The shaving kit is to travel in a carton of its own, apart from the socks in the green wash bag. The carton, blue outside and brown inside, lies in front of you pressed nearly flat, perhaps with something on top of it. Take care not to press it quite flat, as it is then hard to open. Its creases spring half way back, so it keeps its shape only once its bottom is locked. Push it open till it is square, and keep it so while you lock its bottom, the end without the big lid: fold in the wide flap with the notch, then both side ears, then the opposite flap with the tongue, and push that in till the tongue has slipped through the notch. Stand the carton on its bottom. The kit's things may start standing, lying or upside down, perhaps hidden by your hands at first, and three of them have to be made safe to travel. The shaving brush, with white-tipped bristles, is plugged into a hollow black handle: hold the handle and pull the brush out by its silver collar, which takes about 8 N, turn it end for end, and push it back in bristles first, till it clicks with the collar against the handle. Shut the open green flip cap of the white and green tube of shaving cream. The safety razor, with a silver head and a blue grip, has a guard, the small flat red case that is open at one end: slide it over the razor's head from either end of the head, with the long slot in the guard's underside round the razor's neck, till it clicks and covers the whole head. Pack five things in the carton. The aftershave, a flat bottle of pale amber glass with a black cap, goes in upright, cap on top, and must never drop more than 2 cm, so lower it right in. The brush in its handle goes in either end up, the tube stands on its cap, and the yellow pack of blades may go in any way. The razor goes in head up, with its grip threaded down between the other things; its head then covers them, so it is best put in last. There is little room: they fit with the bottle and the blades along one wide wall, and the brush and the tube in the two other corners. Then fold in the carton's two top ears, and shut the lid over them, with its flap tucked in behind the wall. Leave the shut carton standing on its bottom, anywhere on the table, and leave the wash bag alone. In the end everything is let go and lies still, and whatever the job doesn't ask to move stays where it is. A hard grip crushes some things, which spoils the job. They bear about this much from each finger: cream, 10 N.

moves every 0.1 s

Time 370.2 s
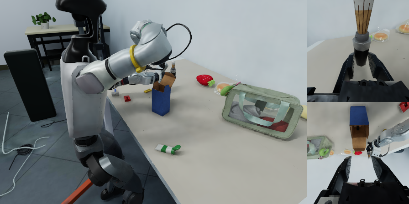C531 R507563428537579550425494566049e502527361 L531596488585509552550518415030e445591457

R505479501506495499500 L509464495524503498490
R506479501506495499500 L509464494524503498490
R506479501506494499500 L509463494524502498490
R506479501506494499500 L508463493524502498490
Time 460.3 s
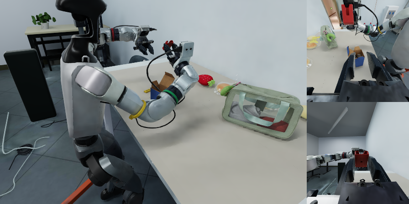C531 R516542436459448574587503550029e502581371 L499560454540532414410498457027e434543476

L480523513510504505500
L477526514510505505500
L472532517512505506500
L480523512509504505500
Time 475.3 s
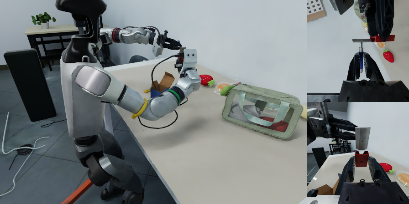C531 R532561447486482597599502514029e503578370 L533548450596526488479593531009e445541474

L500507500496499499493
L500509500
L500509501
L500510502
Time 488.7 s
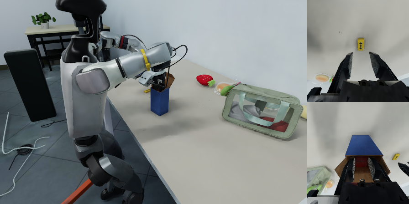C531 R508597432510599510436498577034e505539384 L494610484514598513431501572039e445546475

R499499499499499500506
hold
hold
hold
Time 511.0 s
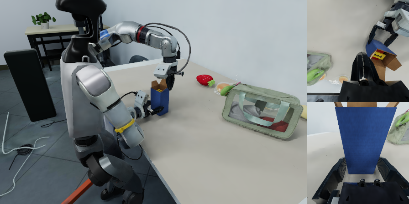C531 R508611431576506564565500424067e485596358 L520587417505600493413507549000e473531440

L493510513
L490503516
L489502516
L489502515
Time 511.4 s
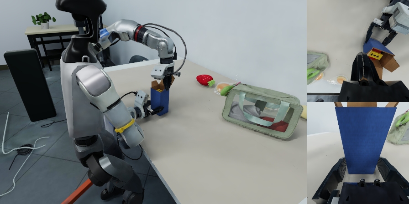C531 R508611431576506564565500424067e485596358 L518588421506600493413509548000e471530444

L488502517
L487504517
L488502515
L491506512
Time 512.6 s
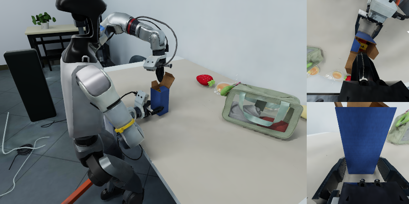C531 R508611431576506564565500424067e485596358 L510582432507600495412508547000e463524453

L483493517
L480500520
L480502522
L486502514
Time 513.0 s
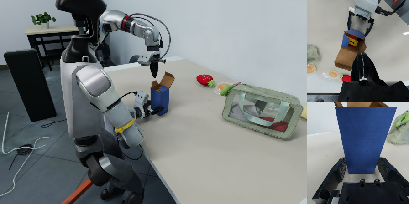C531 R508611431576506564565500424067e485596358 L504581439506600494412508546000e456523458

L488504512
L489505511
L490505512
L494508507
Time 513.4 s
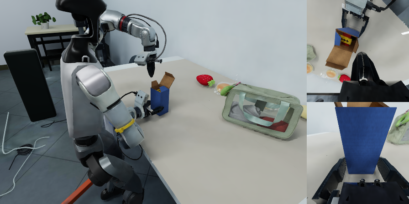C531 R508611431576506564565500424067e485596358 L501582442506600494412508547000e453523461

L497510503
L498511502
L498511502
L498511502
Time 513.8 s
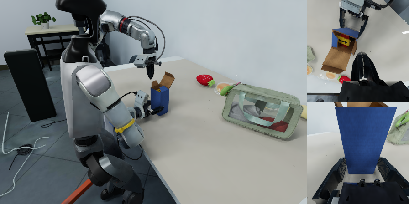C531 R508611431576506564565500424067e485596358 L500585442506600494413508548000e453523461

L498511501
L498510501
L499507501
L499504501
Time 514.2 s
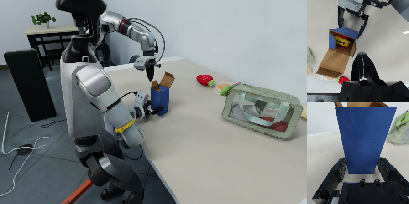C531 R508611431576506564565500424067e485596358 L500587443506600494413508548000e454524462

L499503500
L499502501
L499502501
L499502501
L499502500
hold
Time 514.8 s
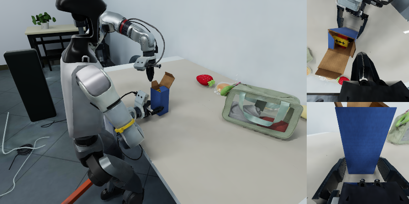C531 R508611431576506564565500424067e485596358 L500588443506600495413507548000e454524461

hold
hold
L504501496
L508502491
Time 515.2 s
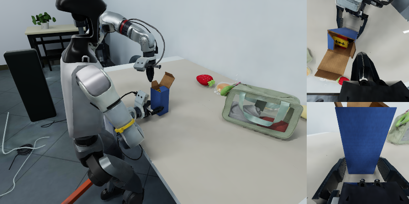C531 R508611431576506564565500424067e485596358 L500588442505600496413506549000e455524461

L511501488
L513500486
L513500485
L513500485
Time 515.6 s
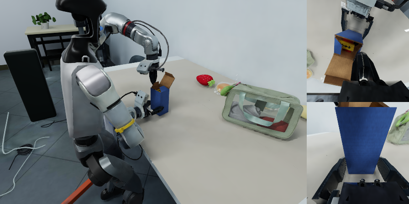C531 R508611431576506564565500424067e485596358 L504590438504600497413505549000e459525458

L511502489
L509505491
L507508493
L506510494
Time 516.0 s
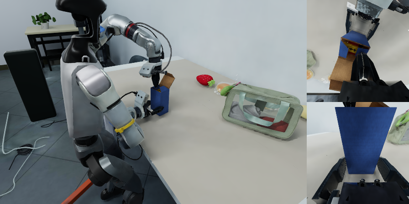C531 R508611431576506564565500424067e485596358 L506592435505600496413506549000e461526456

L498490503498499499500
L490470511497498499500
L487470517490494499540
L488483516483492500540
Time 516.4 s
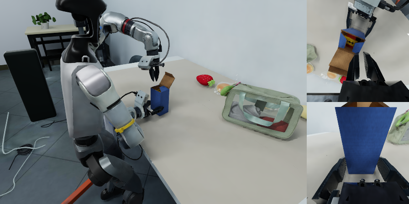C531 R508611431576506564565500424067e485596358 L504585440508599490410511543020e456525460

L491494515480491500540
L493496515479491499540
L496497512479490498532
L497496511479490498517
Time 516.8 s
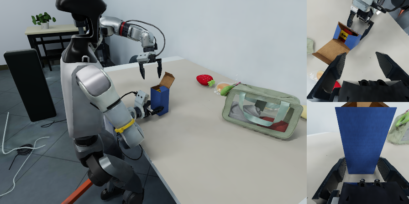C531 R508611431576506564565500424067e485596358 L501586446510594468406519527073e449530468

L500496507479490497500
L502495506479490497500
L504494502478489497500
L506492500478489496500
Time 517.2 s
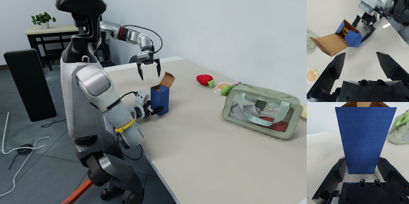C531 R508611431576506564565500424067e485596358 L500587449516584448403524509075e445535472

L507492499478489496500
L508492498478489496500
L509491497478489496500
L509490497478488495500
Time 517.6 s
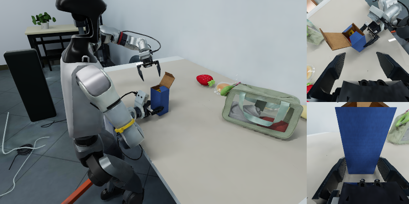C531 R508611431576506564565500424067e485596358 L501587449525569432404525489075e444540474

L509490497478488495500
L509490498478488495500
L510490498478488495500
L510490498478488495500
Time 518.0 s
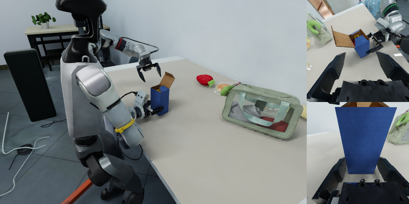C531 R508611431576506564565500424067e485596358 L503587448537550422407522470075e442545475

L510489498478488496500
L510489499479488496500
L510489499479488496500
L509490498478488495500
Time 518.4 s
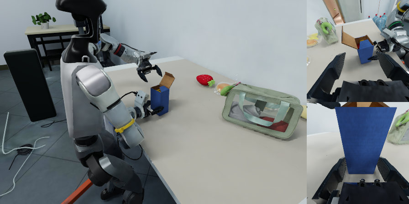C531 R508611431576506564565500424067e485596358 L505587448549531419413514452075e441549476

L509490498478488495500
L509490498478488495500
L509489499478488496500
L509490500478488496500
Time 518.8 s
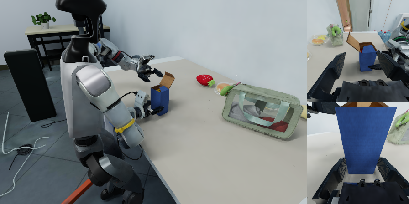C531 R508611431576506564565500424067e485596358 L507587447561510422421502438075e441555476

L506490500485492496500
L504491500493496497500
L502492501498499497500
L501494501
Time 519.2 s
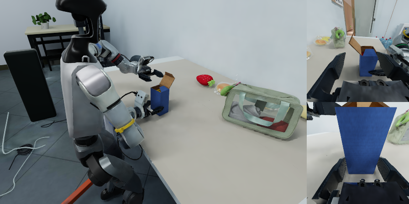C531 R508611431576506564565500424067e485596358 L508586447565502424424498435075e440557476

L502494501
L501495501
L501496501
L501497500
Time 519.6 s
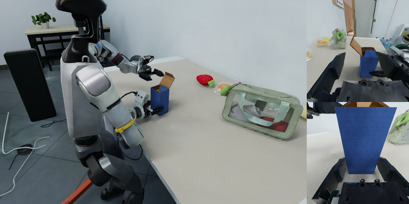C531 R508611431576506564565500424067e485596358 L509585447566501425425498434075e441557476

hold
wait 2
L510499489
L519498478500501500500
L525498470500502501486
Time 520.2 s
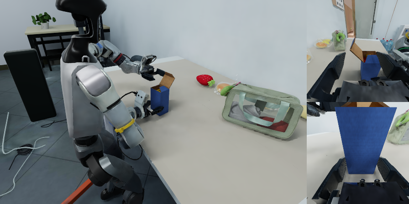C531 R508611431576506564565500424067e485596358 L513583443565499424424498435072e443557476

L525499468501503501486
L510493474500502502483
L495486479500501502490
L483486483496500506493
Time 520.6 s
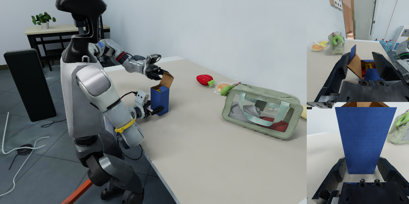C531 R508611431576506564565500424067e485596358 L516579435565500424424497435053e446554475

L480491480493501511500
L483497483489502515500
L487498487487501518500e488496503
L489503489487501517500
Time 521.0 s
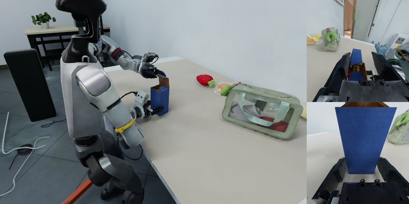C531 R508611431576506564565500424067e485596358 L511577431565501424426477436051e442551476

L488503488489501514500
L489505487491502511500
L492504491494501508500
L495504495497501505500
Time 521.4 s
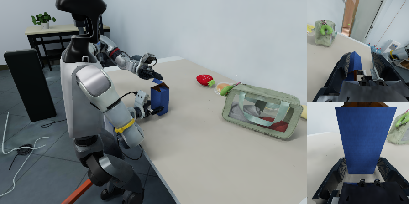C531 R508611431576506564565500424067e485596358 L508578428564501424429463440051e440551477

L497503498499501503500
L500504500499500502470
L503505502500500501470
L504505502500501501482
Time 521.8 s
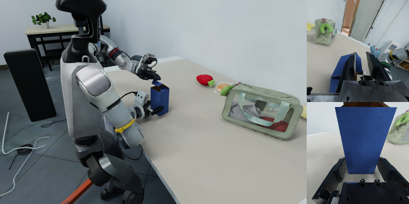C531 R508611431576506564565500424067e485596358 L508579428564501424430461440023e440551477

L504505503e500509500
L504505503e499511501
L504503502
L503500499
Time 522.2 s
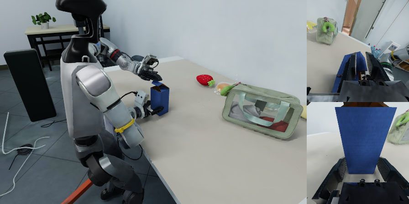C531 R508611431576506564565500424067e485596358 L510580430565501424431460440022e440554477

hold
L499501498
L499501498
L499501498
L499501499
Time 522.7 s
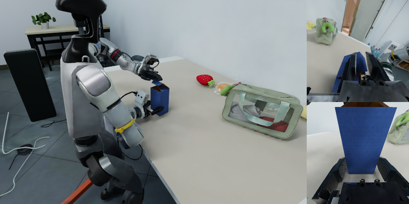C531 R508611431576506564565500424067e485596358 L510580430564501423430460441022e440554477

hold
hold
L499501500503499497500
L499502500505499494500
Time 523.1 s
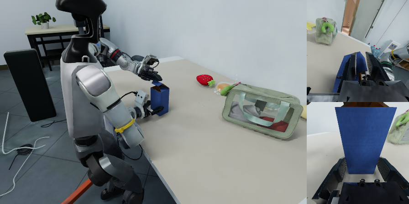C531 R508611431576506564565500424067e485596358 L510580430564502423429463440022e440554477

L499501500507498491500
L499501500507499490500
L499501499507499490500
L499501500507499491500
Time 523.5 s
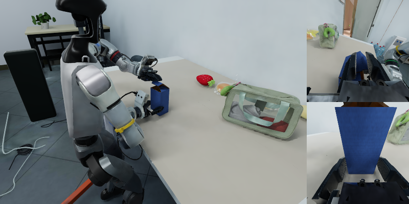C531 R508611431576506564565500424067e485596358 L510580430565501424426476437022e440555477

L499502500508499491500
L499503500508499491500
L499504500508499491500
L499504500507500491500
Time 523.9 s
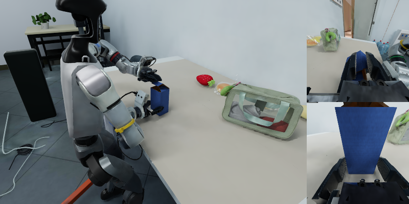C531 R508611431576506564565500424067e485596358 L510581429565501424425490435022e440556477

L499504500507500491500
L499504500507499491500
L499505500508499492500
L499506500508499492500
